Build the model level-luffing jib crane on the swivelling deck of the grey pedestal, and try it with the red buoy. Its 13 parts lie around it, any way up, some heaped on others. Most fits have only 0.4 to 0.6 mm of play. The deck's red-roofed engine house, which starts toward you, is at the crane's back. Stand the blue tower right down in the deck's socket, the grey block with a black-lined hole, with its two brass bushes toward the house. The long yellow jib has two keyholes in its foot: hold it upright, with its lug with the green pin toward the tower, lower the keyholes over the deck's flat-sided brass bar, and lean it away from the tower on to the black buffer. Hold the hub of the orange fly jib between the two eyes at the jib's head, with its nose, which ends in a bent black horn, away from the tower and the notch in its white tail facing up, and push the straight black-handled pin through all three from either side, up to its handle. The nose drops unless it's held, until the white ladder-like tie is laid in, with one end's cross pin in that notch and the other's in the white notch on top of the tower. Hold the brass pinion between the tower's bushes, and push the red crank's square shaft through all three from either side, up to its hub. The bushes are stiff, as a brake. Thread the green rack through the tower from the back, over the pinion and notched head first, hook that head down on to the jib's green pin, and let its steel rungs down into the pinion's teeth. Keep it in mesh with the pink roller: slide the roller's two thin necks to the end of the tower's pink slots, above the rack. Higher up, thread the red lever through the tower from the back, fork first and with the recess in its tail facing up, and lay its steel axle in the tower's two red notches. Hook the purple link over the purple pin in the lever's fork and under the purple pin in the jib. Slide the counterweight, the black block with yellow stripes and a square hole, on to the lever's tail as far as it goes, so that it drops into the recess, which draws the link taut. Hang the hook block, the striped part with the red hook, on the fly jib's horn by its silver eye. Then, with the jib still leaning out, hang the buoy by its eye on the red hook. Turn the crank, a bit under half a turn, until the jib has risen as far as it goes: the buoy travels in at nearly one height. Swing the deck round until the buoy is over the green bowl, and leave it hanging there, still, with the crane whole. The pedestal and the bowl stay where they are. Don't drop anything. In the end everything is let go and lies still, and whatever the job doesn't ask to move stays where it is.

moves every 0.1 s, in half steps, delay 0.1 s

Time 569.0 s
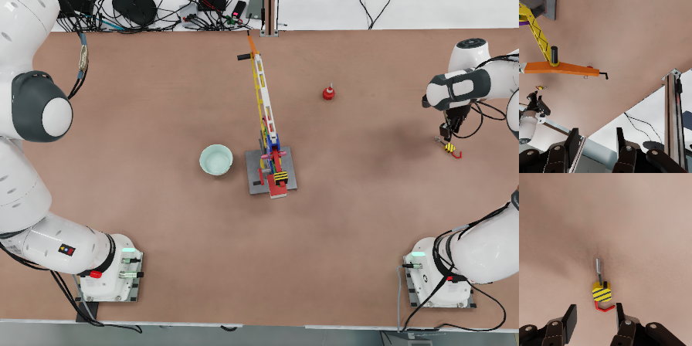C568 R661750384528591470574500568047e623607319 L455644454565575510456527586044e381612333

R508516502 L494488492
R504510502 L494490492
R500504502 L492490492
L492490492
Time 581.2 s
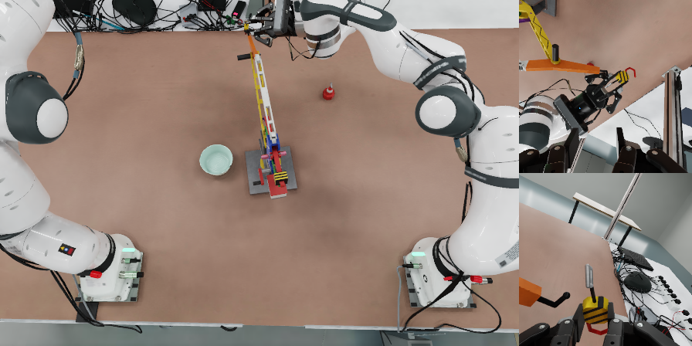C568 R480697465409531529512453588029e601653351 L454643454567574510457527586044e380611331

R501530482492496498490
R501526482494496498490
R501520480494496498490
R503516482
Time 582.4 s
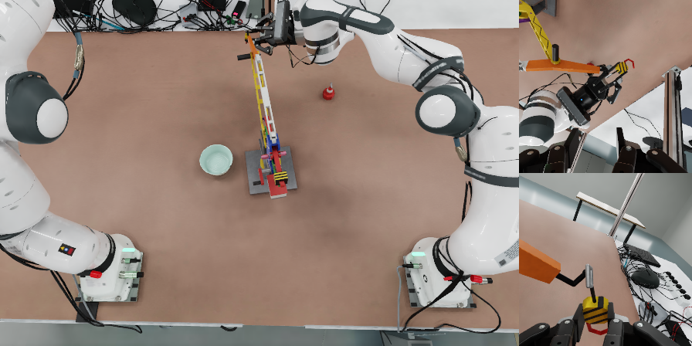C568 R480704463409532527511456589029e602654352 L454643454567574510457527586044e380611331

R504512486
R504510488
R504508488
R504508488
R504506490
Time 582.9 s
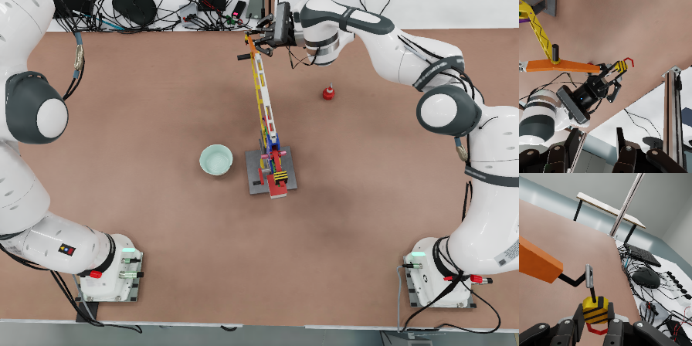C568 R480705462409532527511456589029e603654352 L454643454567574510457527586044e380611331

R504504492
R504500496
R504494498
R502492498
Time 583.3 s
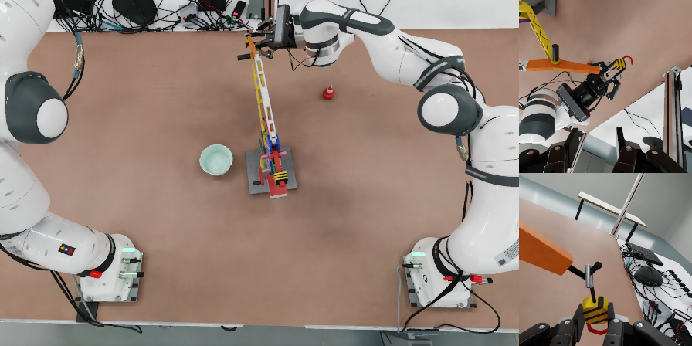C568 R481707461409533526510457590029e603654352 L454643454567574510457527586044e380611331

R502492498
R502494498
R502496498
hold
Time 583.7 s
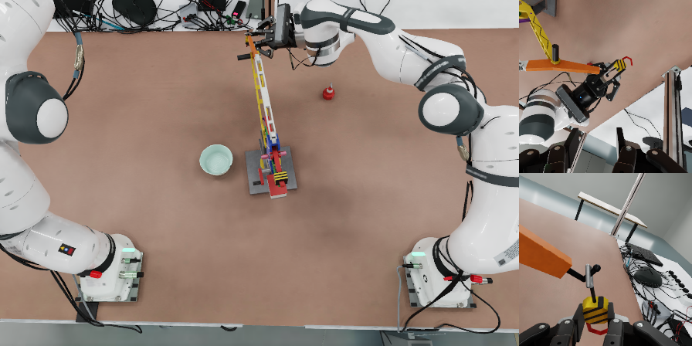C568 R481706461409533526510457590029e603654352 L454643454567574510457527586044e380611331

hold
hold
hold
hold
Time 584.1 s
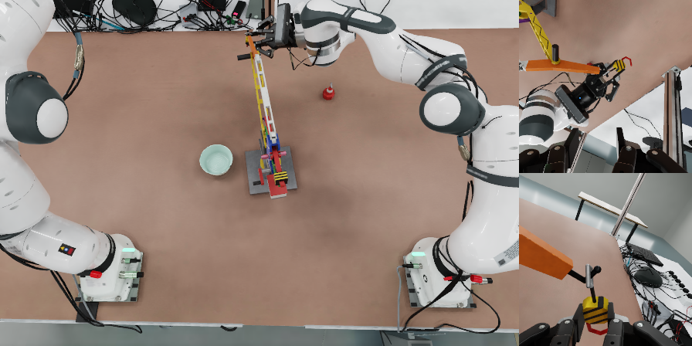C568 R481706461409533526510457590029e604653352 L454643454567574510457527586044e380611331

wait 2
R500502500
R500502498496502500490
R500506494488500498490
R502510490480500497490
R502512484470500495490
R499514476464498493490
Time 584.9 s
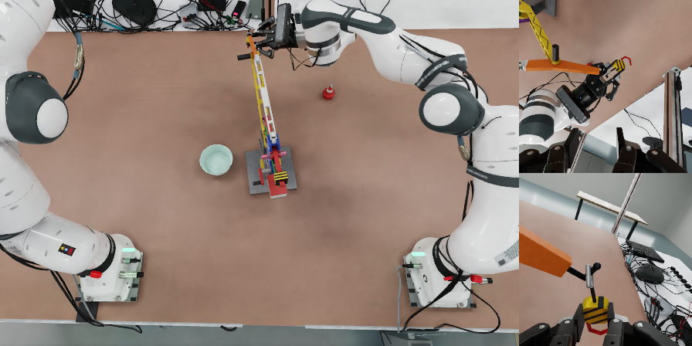C568 R482707460410534526511462592028e603653352 L454643454567574510457527586044e380611331

R497514474462498491490
R499514474462496489490
R499514476464496489490
R499512476466496489490
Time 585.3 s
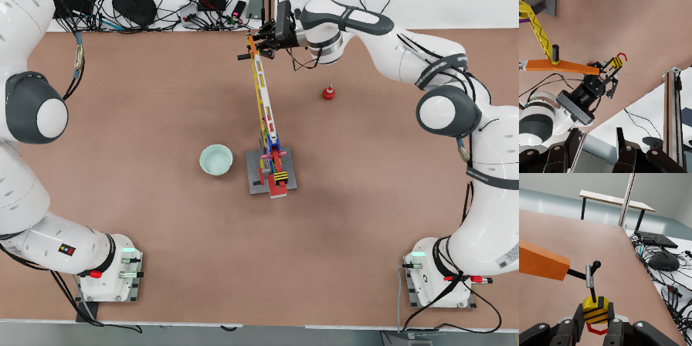C568 R482708457410540519511479597028e602651351 L454643454567574510457527586044e380611331

R497510478468496491490
R495508480468496491490
R493506482472496491490
R492506486474496491490
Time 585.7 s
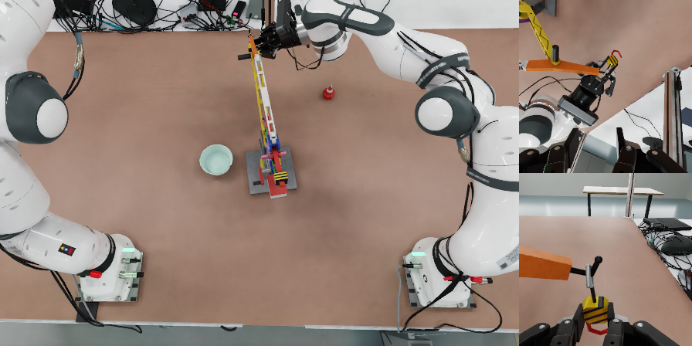C568 R483709454411545512511495599028e602649350 L454643454567574510457527586044e380611331

R492506490482496493490
R490506492488496492490
R490506494494496494490
R490506496496496494490
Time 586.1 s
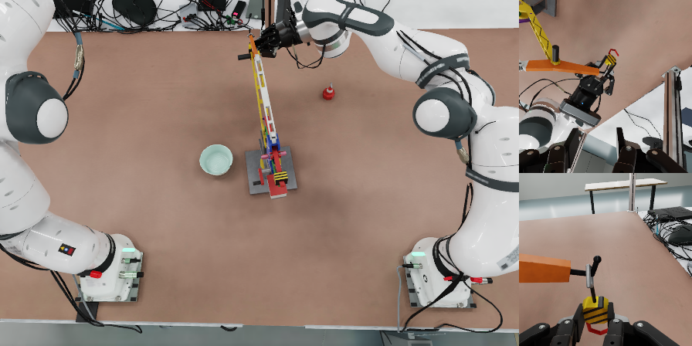C568 R484709453412547508511504599028e601650350 L454643454567574510457527586044e380611331

R490506496498494494490
R490506498498494494490
R490506498498496494490
R488506500
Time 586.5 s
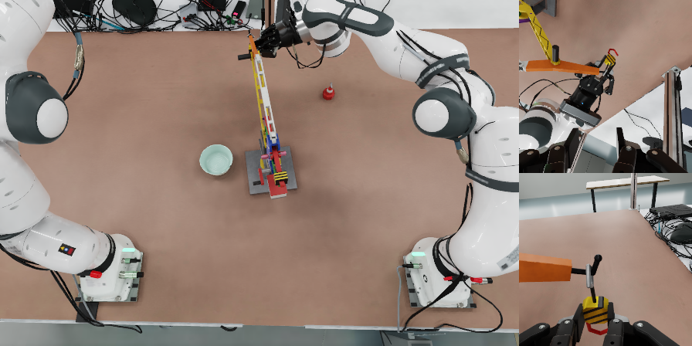C568 R484709452413548506510505599028e601650350 L454643454567574510457527586044e380611331

R490506502
R492508504
R496508506
R500506506
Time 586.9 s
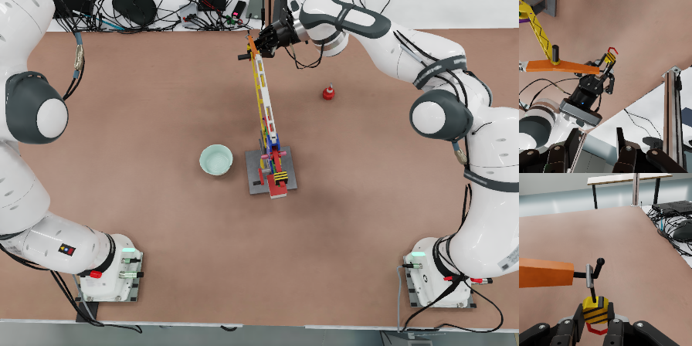C568 R482709452413550505509505599028e600650350 L454643454567574510457527586044e380611331

R500502504
hold
R500500500
R500504498500500500490
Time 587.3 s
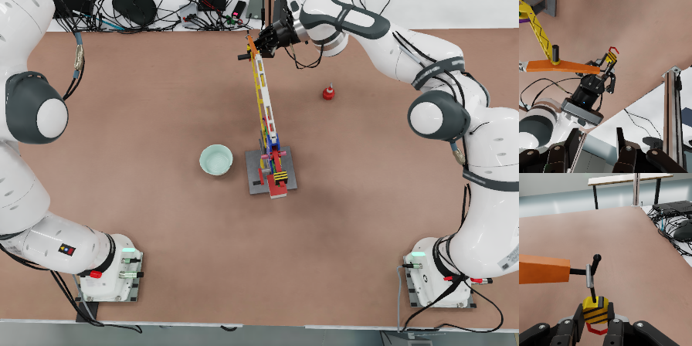C568 R482710452413549505509505599028e599652350 L454643454567574510457527586044e380611331

R502504498500500500515
R502504498500500500515
R502502500500500500515
R502502500500500500509
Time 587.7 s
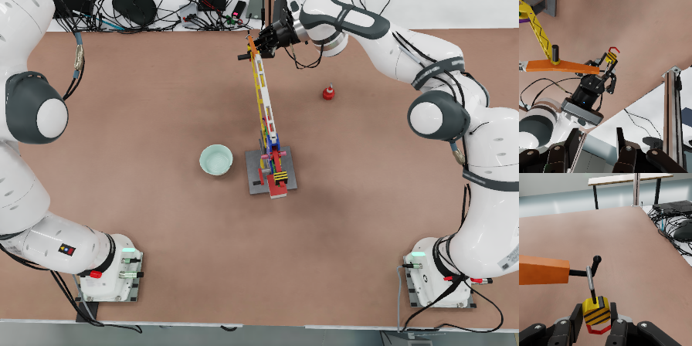C568 R482710452413549505509506599039e599652350 L454643454567574510457527586044e380611331

hold
hold
hold
hold
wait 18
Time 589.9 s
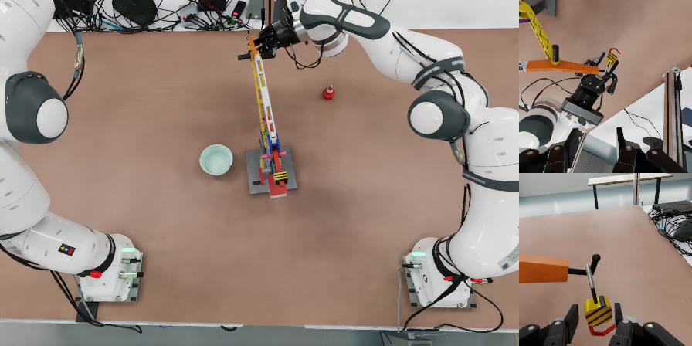C568 R482710452413549505509506599043e600652350 L454643454567574510457527586044e380611331

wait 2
R502498498
R504498498
R512492498
R520488499
R536478497500500498500
R550470493498500496500
R567472478490500486500
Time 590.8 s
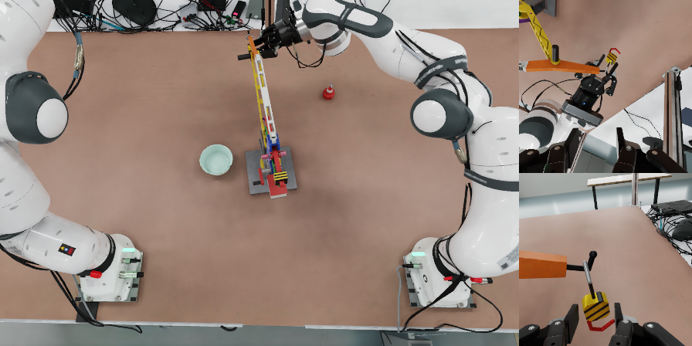C568 R485710453413549505510506599043e601650350 L454643454567574510457527586044e380611331

R579478466481500477500
R595500449467508459500
R608518443458516445500
R622534440458530435500
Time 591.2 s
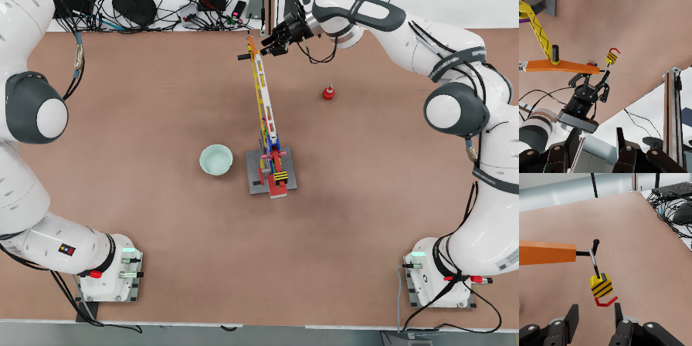C568 R495708450419559501512514598043e605642348 L454643454567574510457527586044e380611331

R628542442460540429500
R636542446468550427505
R641538448476556427505
R643528454488560430508
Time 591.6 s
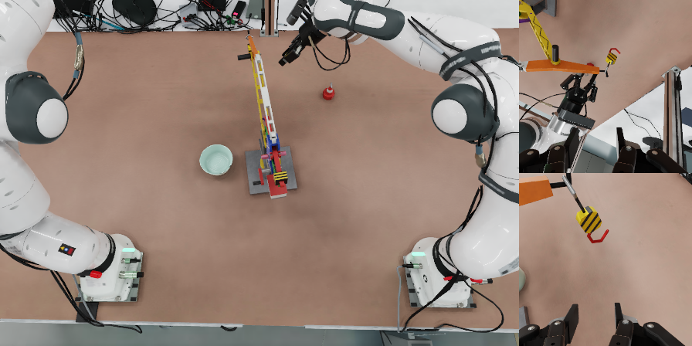C568 R514716444444583500537524590046e604632341 L454643454567574510457527586044e380611331

R645518458496564434500
R641504464510566440505
R635496470520566445500
R627488472533564453505
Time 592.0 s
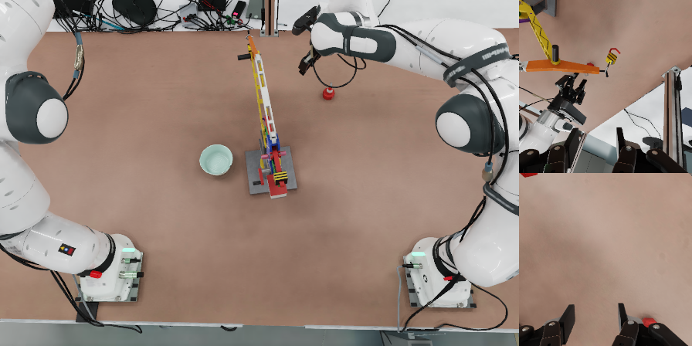C568 R534722439479597510568507573053e600622331 L454643454567574510457527586044e380611331

R621484472539562461500
R613482473545558469505
R607482473549554475500
R595486477554546482505
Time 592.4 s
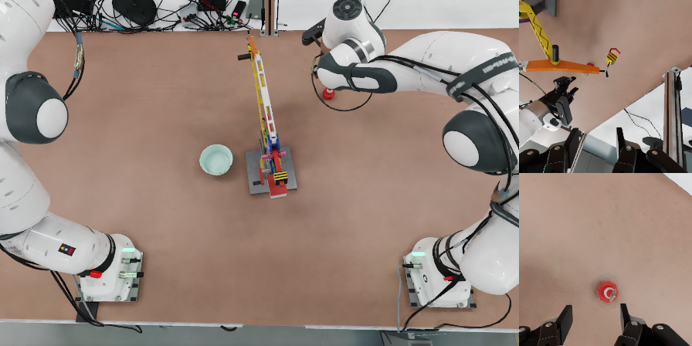C568 R553723437509594531584476548057e598615320 L454643454567574510457527586044e380611331

R587490479556540490500
R573498482558532498505
R566504484558528504500
R550514487554520512500e463502459
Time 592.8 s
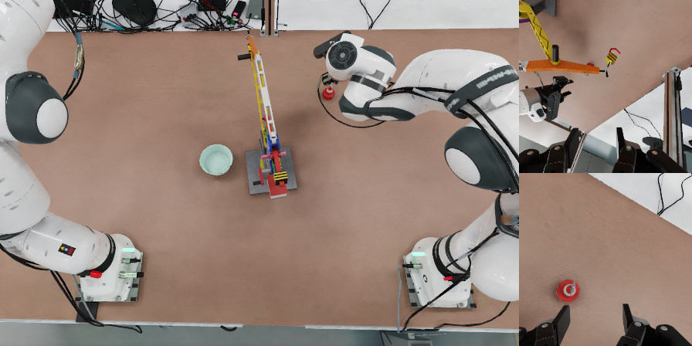C568 R567726435526580554588457522063e595611311 L454643454567574510457527586044e380611331

R534518495551514517500e439520466
R518514507538510515500
R507520520535506517500
R495512528530502515500
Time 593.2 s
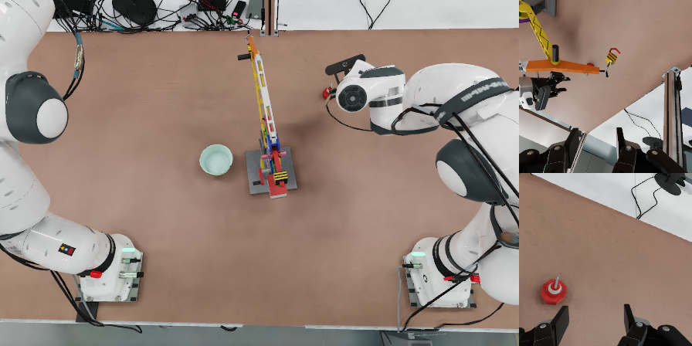C568 R573732429524569568592460508064e590612306 L454643454567574510457527586044e380611331

R487512532530500515500
R487510536530500513500
R469524537535496523500
R453540537537492531500e493528544
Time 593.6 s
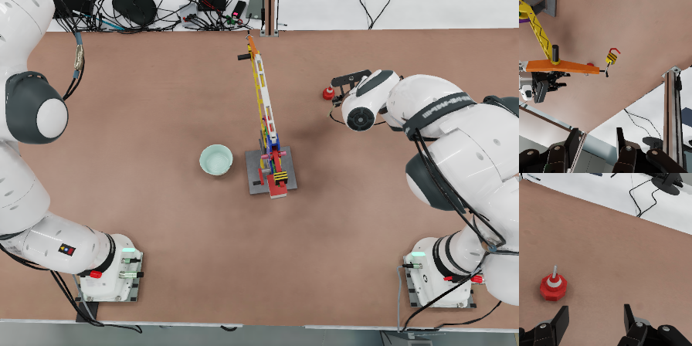C568 R576740426519565574594467504064e581618306 L454643454567574510457527586044e380611331

R435550530535486543500e544502573
R421554524534484551500e615480615
R421534528528486553500e654474629
R429504534523488549500e682476633
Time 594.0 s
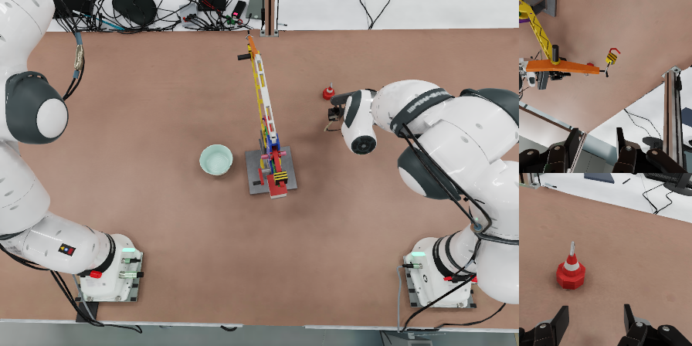C568 R570756424506559581598480508064e582622315 L454643454567574510457527586044e380611331

R447478548521492541500e661482607
R460468555521496535500e633494584
R476462555519500525500e598500557
R489468546514502514500
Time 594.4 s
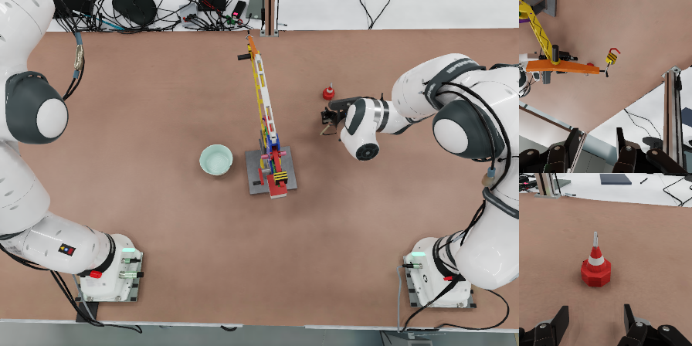C568 R563760427492555583599496513064e599622330 L454643454567574510457527586044e380611331

R495476534510502506500
R493482526510502502500
R491482524510502500500
R495482526510502500500
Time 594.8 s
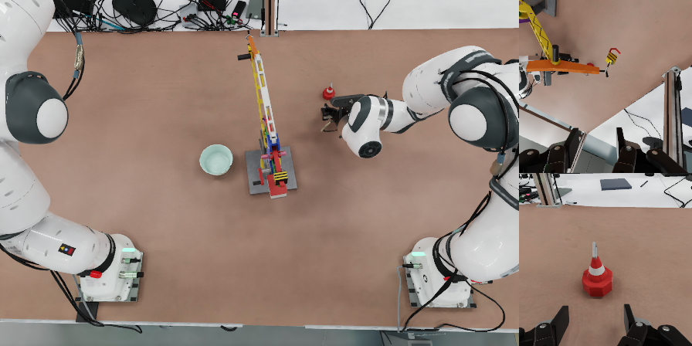C568 R562759428489554583599501512064e606622333 L454643454567574510457527586044e380611331

R499484528510502500500
R501486524508502500500
R501492518
R498496514
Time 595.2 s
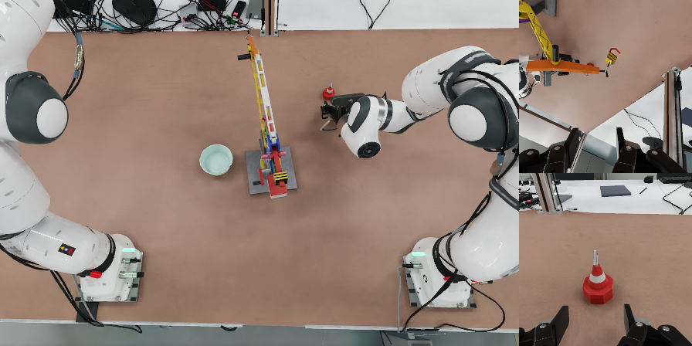C568 R562757430490551585599500512064e606622333 L454643454567574510457527586044e380611331

R500500510
R500502506
R500506502
R500506500
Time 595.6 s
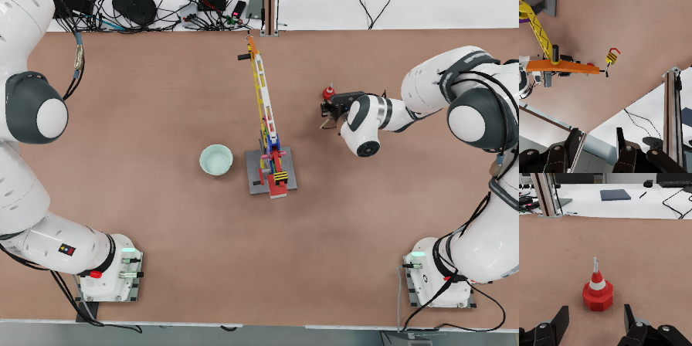C568 R562756432490550586599500512064e605622333 L454643454567574510457527586044e380611331

R500506498
R500506498
hold
hold
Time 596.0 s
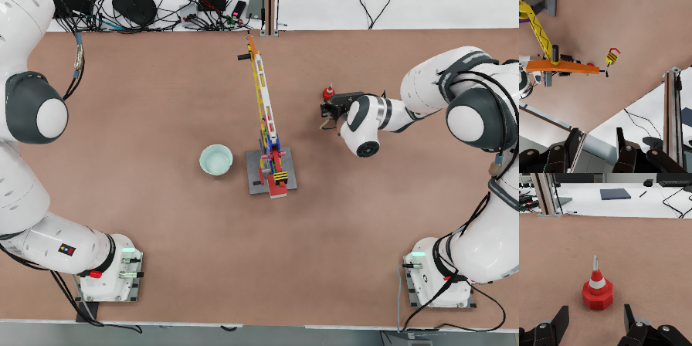C568 R562757432490550586599500512064e605622333 L454643454567574510457527586044e380611331

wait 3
R498500502
R498500506500504500500
R495506518500506500500
R493512528500508500500e523524531
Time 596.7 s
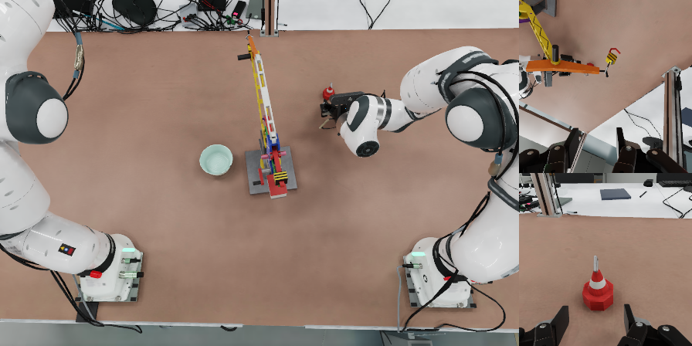C568 R561757432490550586599500512064e605623334 L454643454567574510457527586044e380611331

R493520538498508500500e531534543
R497526542498506498500
R505522536
R505522534e539532541
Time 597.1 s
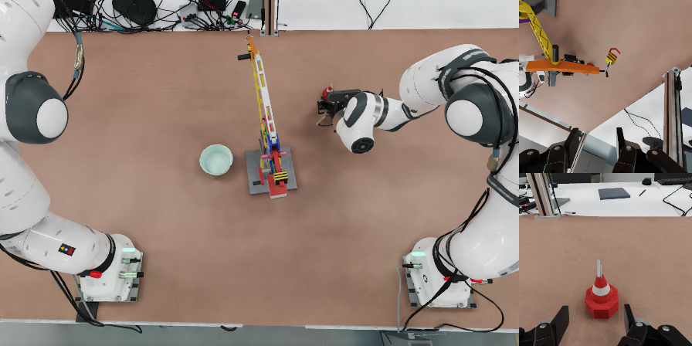C568 R560758437491550586600501509064e607626338 L454643454567574510457527586044e380611331

R499518528e539530537
R499512526
R503508522
R503506520
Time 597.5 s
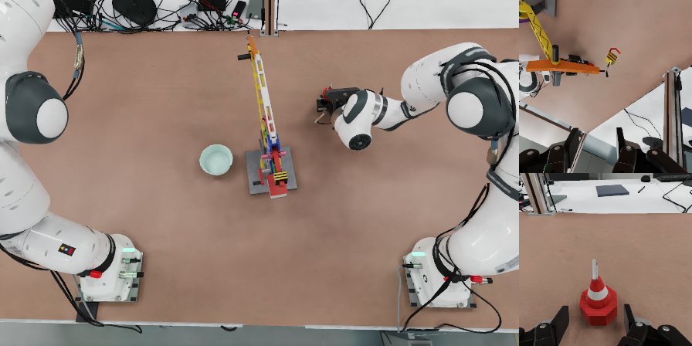C568 R560762440492551586600501509064e611630342 L454643454567574510457527586044e380611331

R499504518e535520523
R496504516e539520523
R500504516
R505506518
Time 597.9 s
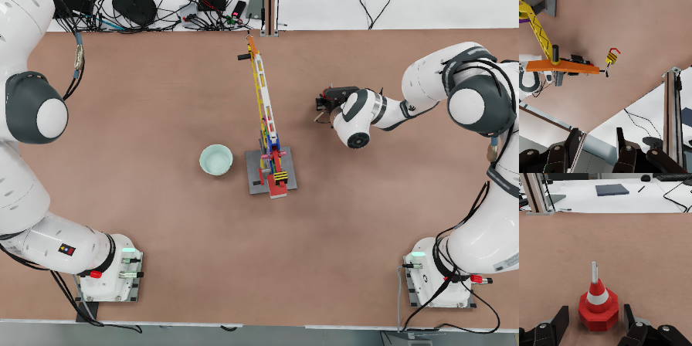C568 R559763442492551586600501508064e613632344 L454643454567574510457527586044e380611331

R502502516
R498498512e530514515
R496496508e530510513
R498494506
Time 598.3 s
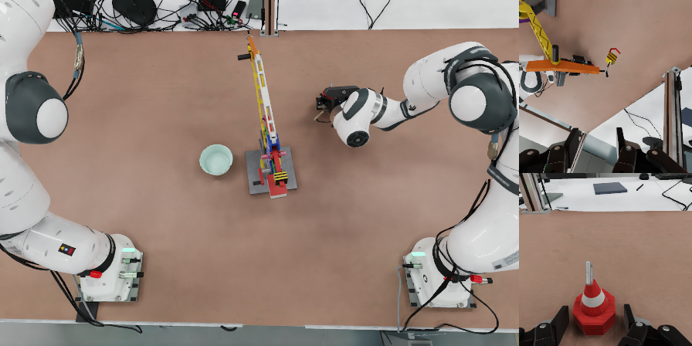C568 R560764444493551586600501508064e615634346 L454643454567574510457527586044e380611331

R502494506
R500492506
R498494504502498498460
R498496502502498498460
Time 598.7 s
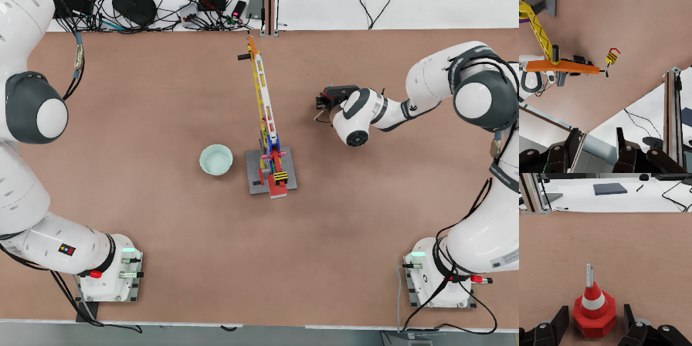C568 R560764444493551586600500508063e617635347 L454643454567574510457527586044e380611331

R500500500502500500460
R500500498502500500460
R500500498500500500460
R500500496500498500460
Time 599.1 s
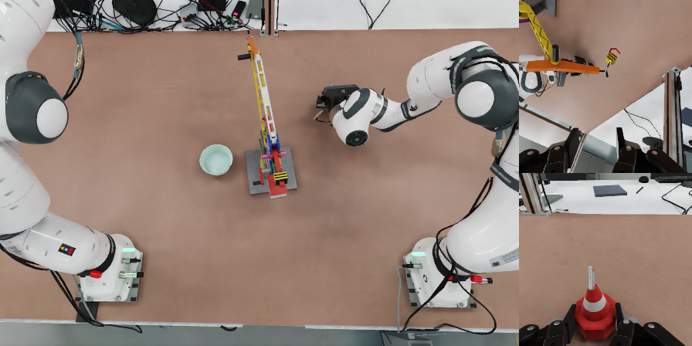C568 R560763445494550586600500507045e618635347 L454643454567574510457527586044e380611331

R500500496500498500460
hold
hold
hold
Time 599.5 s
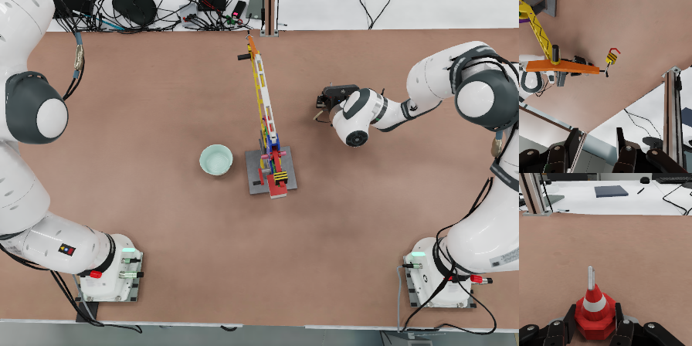C568 R560763445493550586600500508045e618635347 L454643454567574510457527586044e380611331

hold
hold
R502500496
R502500496
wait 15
